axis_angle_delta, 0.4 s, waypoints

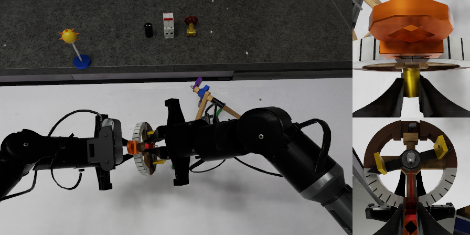R 272 18 265, 18 71 -68, -94 -7 -32, 9. L 291 68 198, 27 -71 -65, -94 -6 -33, 16. Camera 91 -23 710, 48 -2 -88, -5 -100 0

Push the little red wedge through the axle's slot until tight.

right position: 0.2 0.1 -0.5; rotation: -0.49 0.71 -0.50 0.2; gripper: 0.0
left position: 0.0 0.0 0.0; rotation: 0.01 0.61 0.79 0.1; gripper: 0.0
